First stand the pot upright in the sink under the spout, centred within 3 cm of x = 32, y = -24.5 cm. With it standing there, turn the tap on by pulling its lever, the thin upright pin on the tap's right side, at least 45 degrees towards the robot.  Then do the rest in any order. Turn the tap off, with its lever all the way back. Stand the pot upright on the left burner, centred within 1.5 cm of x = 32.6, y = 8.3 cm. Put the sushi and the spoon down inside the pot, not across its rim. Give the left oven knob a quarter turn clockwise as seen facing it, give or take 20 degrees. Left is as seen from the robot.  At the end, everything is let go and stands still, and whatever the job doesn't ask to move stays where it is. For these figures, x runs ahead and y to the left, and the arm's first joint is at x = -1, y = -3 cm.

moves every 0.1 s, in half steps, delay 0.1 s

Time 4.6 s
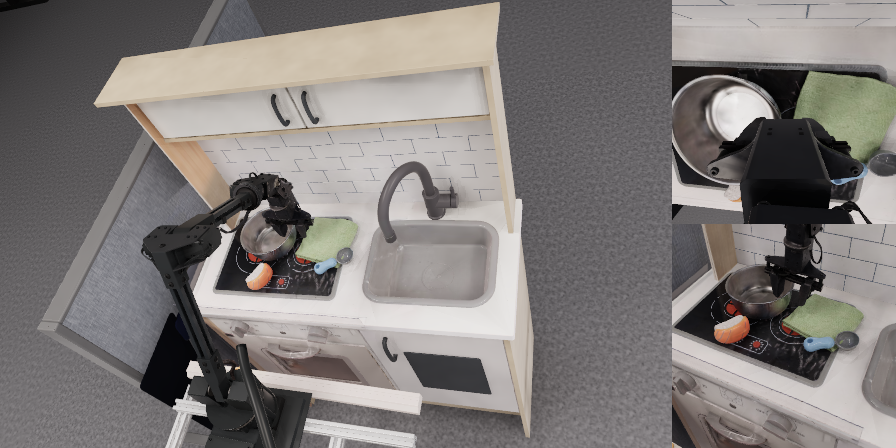C549 R406716422491599505403490521036

hold
R501500498500500500464
R500500500500498500464
R502500501500498500479
R502500501
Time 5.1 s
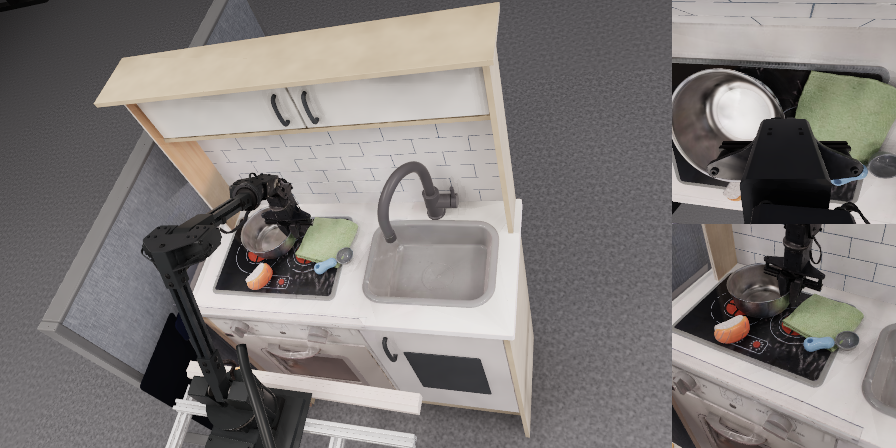C549 R406716422490599505402489519005

hold
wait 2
R512452496501502498496
R521404492504504498496
R532420470501502498496
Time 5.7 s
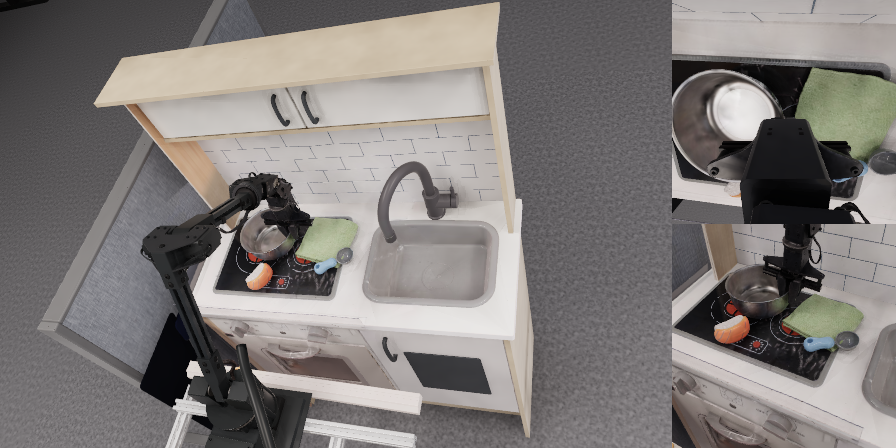C549 R406709420489599503403488520005

R545446457505498496496
R547468446
R548482440498498499496
R553486443
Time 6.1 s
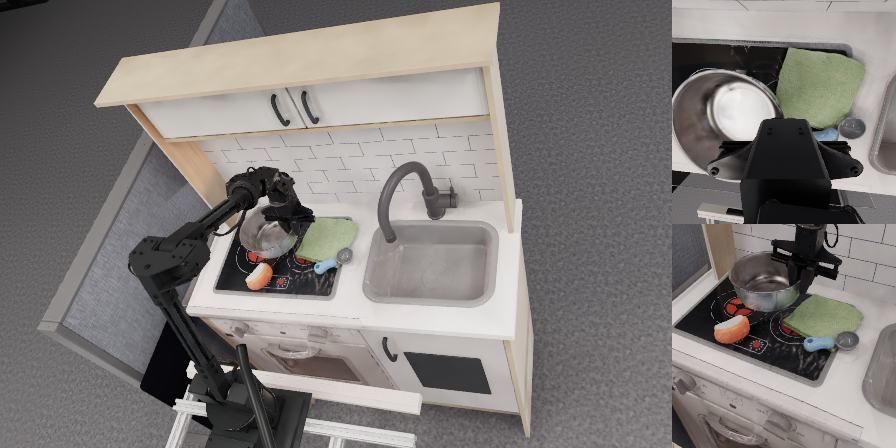C549 R415704411490599505402489517005

R556490443501500498496
R557492441
R555492440502500497496
R555490440
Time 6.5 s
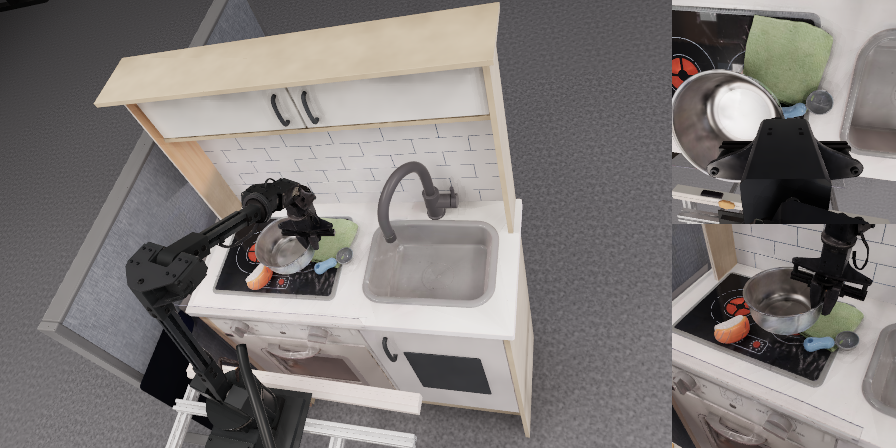C549 R424704401490599504402489515005

R535492461
R539492463500500500496
R547494454
R558496444498500499496
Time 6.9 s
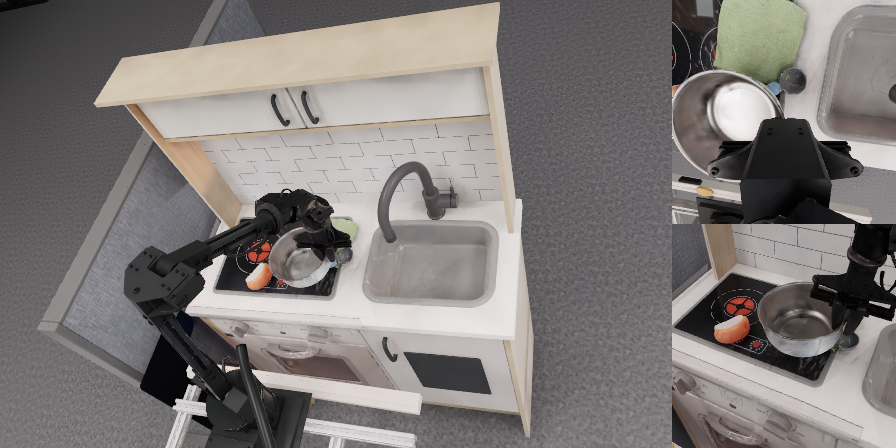C549 R434704392490599504401490513005

R538494460
R540494468
R554498465497498501496
R564502459
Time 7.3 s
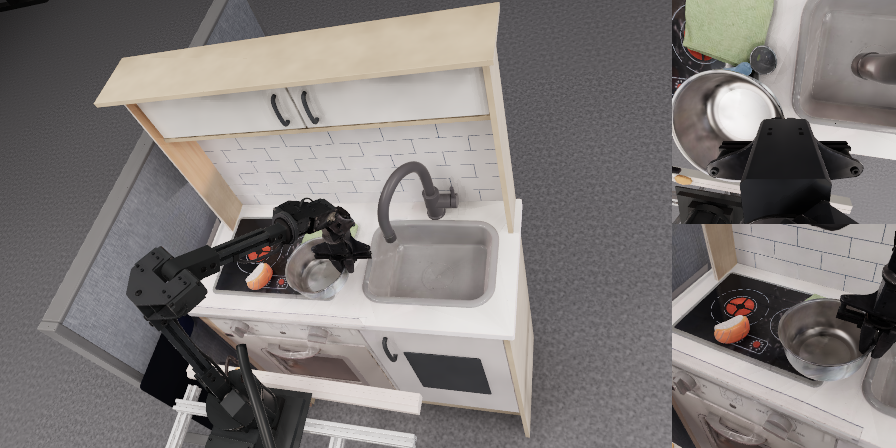C549 R442703385490599503401490512005

R548500471
R548504471495502501496
R559504468493498500496
R567506466493500500496
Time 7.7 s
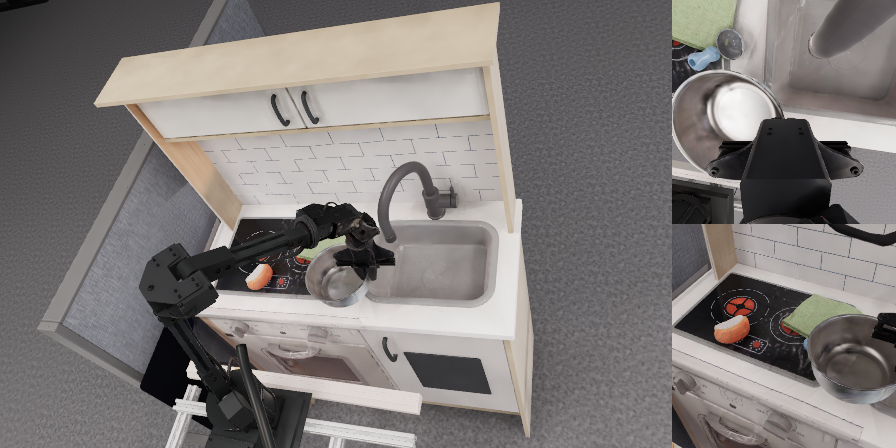C549 R453705379491600501401491512005

R568514469488502504496
R571520475485502505496
R555520482485500505496
R555522491484504504496
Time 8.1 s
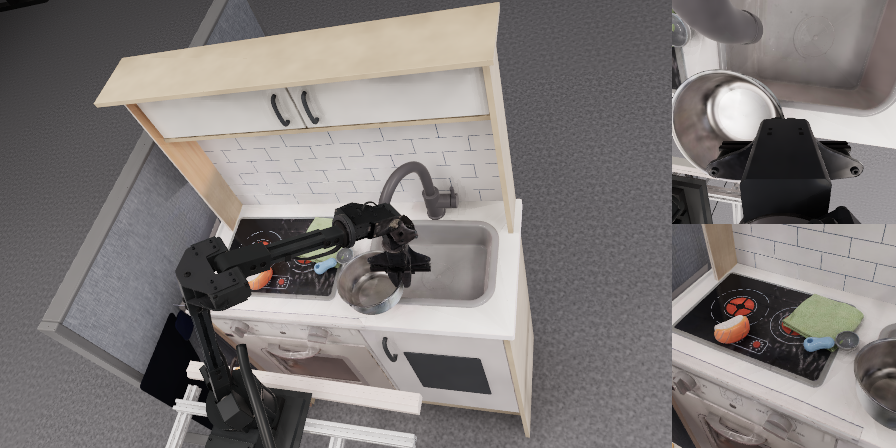C549 R464708376488599493401489513005

R561526500481508505496
R544520501486506503496
R531518521490510501496
R531514545489516498496
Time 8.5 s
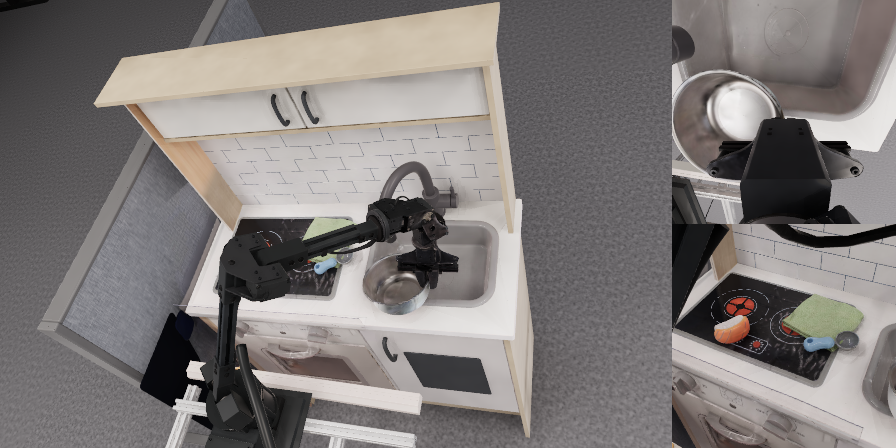C549 R474712378486598485403489520005

R528512543492512498496
R514518550505516496496
R513520564516526493496
R508510545513516494496
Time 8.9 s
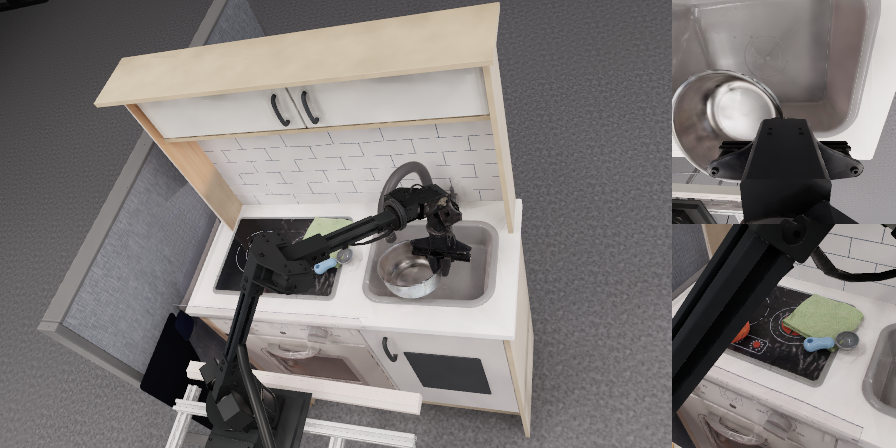C549 R479716388487598489407492536005

R502518520513516494496
R499526509519528493496
R494538499518532494496
R494538491514528497496
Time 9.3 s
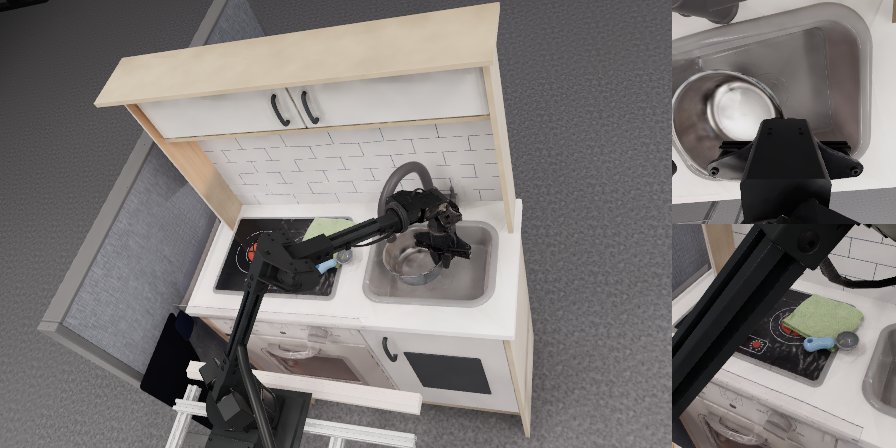C549 R478724392490600500412492547005

R499526490512522496496
R501516491508516495496
R500514493505512499496
R501510498503508499496
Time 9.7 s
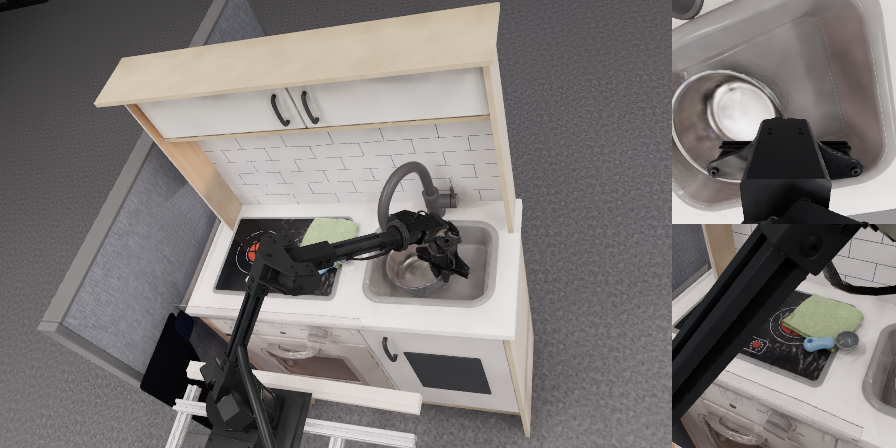C549 R477730390492600506418490556005

R501506498503508499496
R499510497502508501496
R500510496502508501496
R502512497503506499496
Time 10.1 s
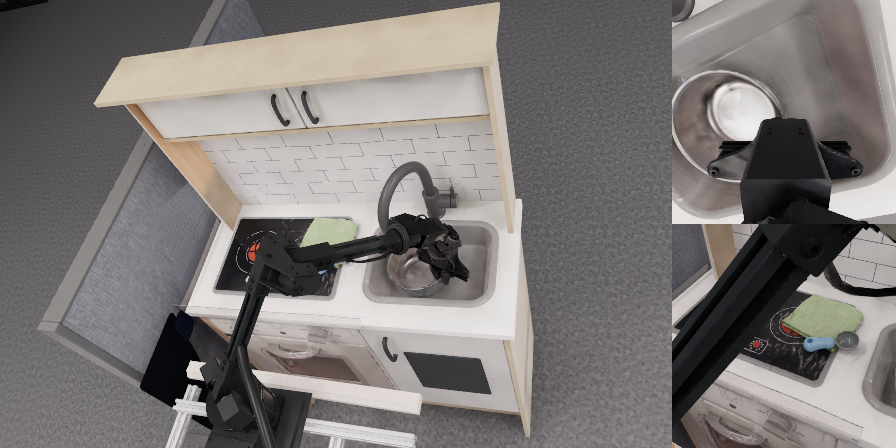C549 R477731390494600507420490559005

R501510498503506499496
R500506500502506501496
hold
hold
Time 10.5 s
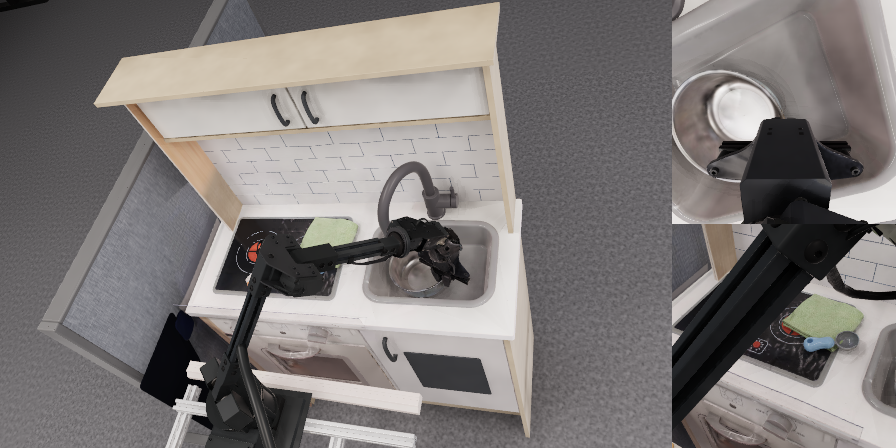C549 R477732390494599508421490560005

hold
hold
hold
hold
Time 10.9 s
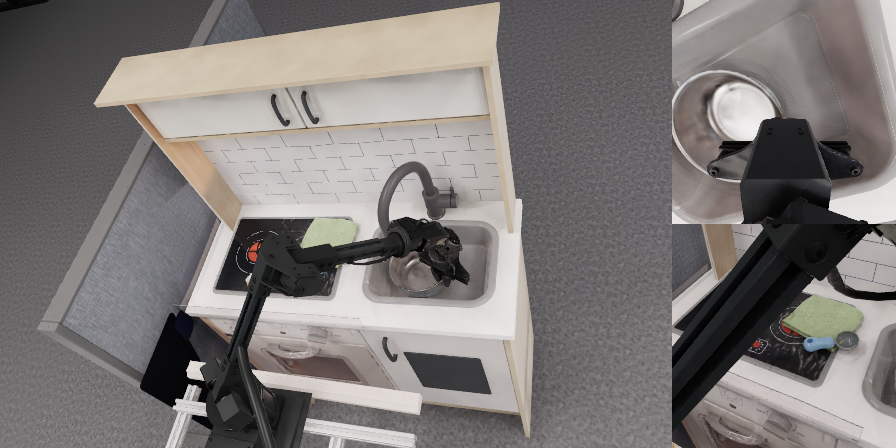C549 R477732389493599508421490561005

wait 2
R500498500501500498532
R500498500500500500532
R507452500501500498523
R515408498500500496505
